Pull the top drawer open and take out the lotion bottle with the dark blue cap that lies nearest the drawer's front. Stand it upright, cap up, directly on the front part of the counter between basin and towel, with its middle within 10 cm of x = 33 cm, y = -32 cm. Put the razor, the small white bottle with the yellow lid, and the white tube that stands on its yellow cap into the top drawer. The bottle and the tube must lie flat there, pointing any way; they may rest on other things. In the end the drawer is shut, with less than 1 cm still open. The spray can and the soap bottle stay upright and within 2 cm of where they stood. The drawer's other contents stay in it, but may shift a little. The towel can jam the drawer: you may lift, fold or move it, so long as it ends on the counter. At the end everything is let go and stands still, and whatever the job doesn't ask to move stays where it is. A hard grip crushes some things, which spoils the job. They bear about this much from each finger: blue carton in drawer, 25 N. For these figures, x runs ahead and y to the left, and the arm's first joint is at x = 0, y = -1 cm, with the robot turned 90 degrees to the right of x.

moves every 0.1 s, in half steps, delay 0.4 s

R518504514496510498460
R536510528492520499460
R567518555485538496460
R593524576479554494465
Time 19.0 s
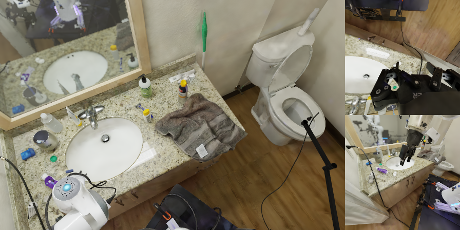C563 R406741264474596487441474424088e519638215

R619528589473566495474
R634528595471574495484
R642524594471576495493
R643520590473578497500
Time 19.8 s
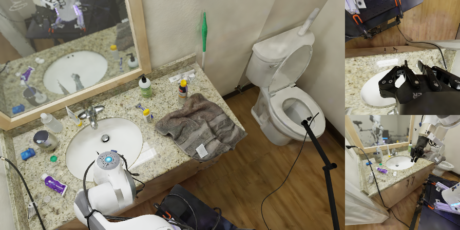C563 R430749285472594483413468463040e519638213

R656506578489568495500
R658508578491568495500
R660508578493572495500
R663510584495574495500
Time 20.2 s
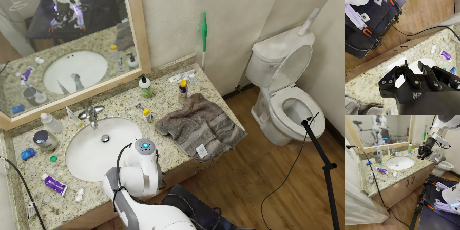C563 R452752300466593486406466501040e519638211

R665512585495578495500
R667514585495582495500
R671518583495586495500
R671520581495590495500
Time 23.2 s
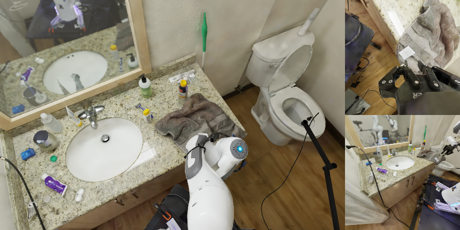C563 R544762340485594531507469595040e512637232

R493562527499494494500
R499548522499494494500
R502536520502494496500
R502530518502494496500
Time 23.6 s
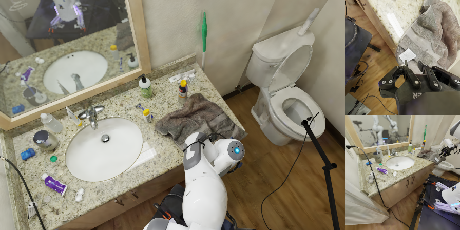C563 R541768342483593532510469595040e510638239

R502528516504494496500
R500528514502494496500
R500528514502494496500
R499524506500492496500
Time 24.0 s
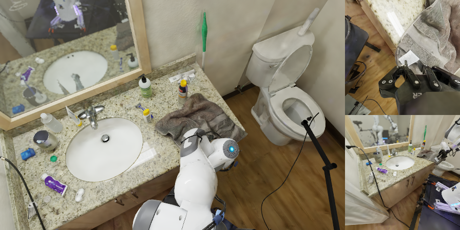C563 R540776345484594531510470595040e506640249

R500522500499492494500
R500522496497492494460
R499522492497494494460
R499522488497494494463
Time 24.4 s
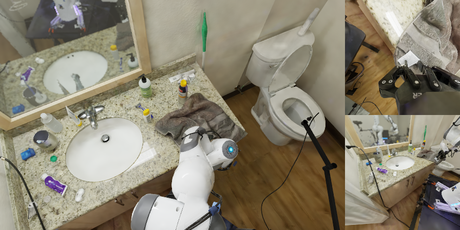C563 R540778346484593533511469594040e505641252

R496526482496494496472
R496524484496494496482
R495522489498494496491
R496504484493494495491
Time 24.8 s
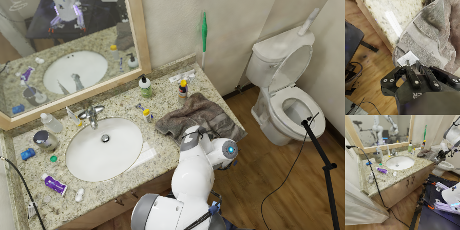C563 R540777347484593534510467594028e505641253

R500488480489494493491
R501466474483494490491
R502444468481496490491
R498430464483498492491
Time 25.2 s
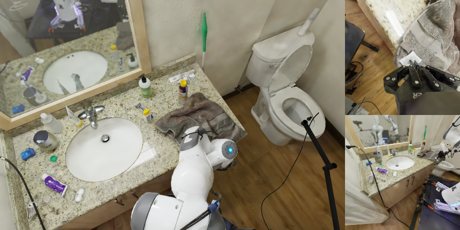C563 R540779346484593533510468594009e505641253

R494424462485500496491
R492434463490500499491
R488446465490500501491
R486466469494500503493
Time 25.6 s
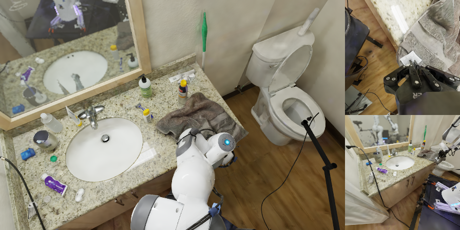C563 R542776345491597524505477597009e505641251

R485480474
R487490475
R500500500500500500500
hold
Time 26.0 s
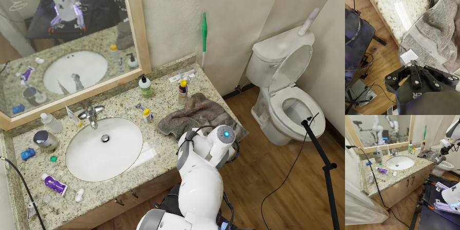C563 R543768343494598518506482598001e508638243

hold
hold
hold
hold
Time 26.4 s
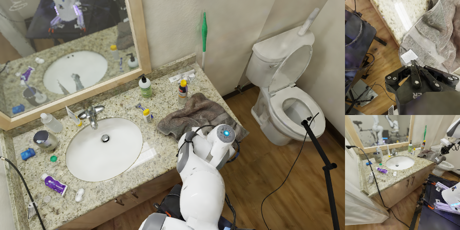C563 R542766343494598518506482598000e509638241

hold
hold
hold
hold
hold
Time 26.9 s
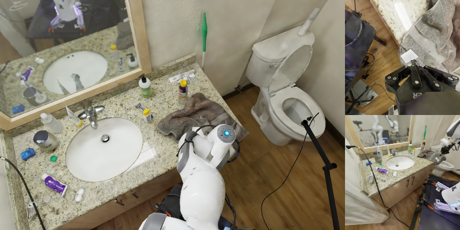C563 R543766343494598518507482598000e509638241

hold
R502514504507498505540
R505530509515498508540
R510544513520496512537
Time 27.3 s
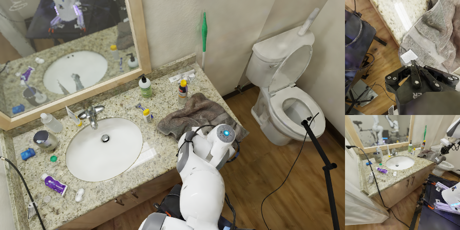C563 R542766343494598518507482598000e509638241

R513556511521496510528
R513554507515494506519
R511546505510494503510
R505538507506496499500
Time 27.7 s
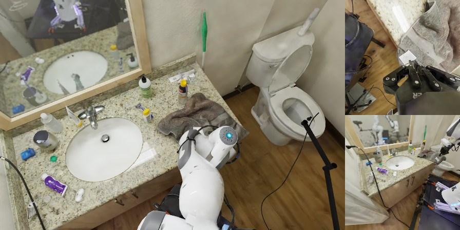C563 R542768345490597523508478597017e508638243

R503530512
R499528512
R499528512
R499528510
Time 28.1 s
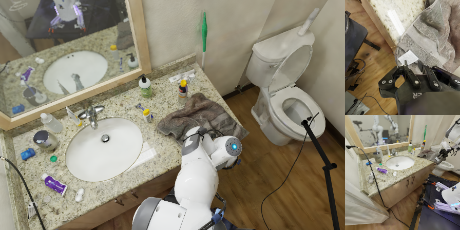C563 R543775346485594531508470595040e506640250

R499532508
R498532502
R500530496
R499530490494498499460
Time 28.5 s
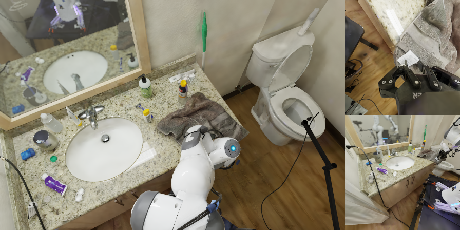C563 R543778347485593533508468594040e504642254

R498530486494498499460
R498532482494498499463
R495534476492498499472
R494532481494498499482
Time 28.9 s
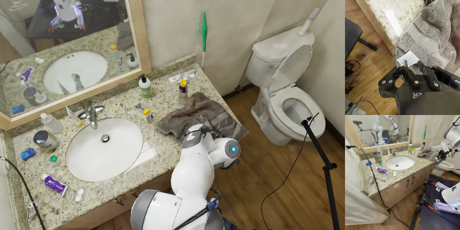C563 R543778348484593534508466594039e504642255

R492530485494498499491
R494526487496498498491
R494524487496498498491
R494524487
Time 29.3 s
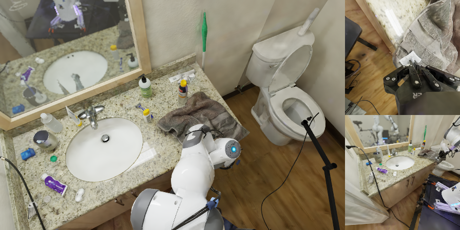C563 R544779348485593534508467594009e504642255

R494524487
R494522487
R494522487
R494522487
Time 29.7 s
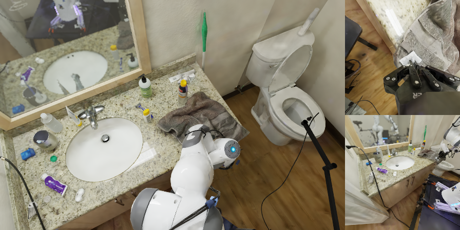C563 R543779348485593534508467594009e504643256

R494522487
R496506480490498497491
R497488476485498496491
R500468470481500492491
R500450466479502492491
R498436462481502494491
R491426461484504498491
R487432461488504501491
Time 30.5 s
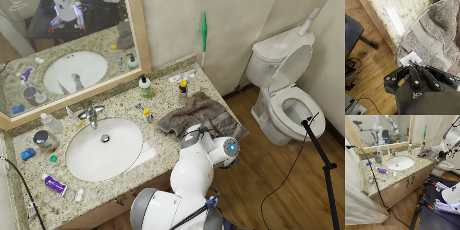C563 R544779347487594530505470595009e504642255

R485442461490504503491
R484462466493504505491
R482478470495502505491
R483488474496502504491
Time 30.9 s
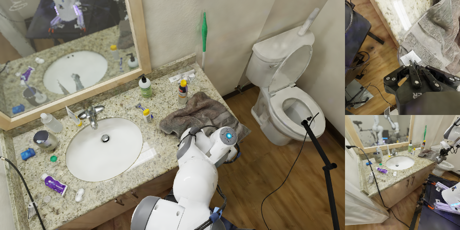C563 R546773346494598521503479598009e505640250

R485494476
R485494478
R486494480
R488492483
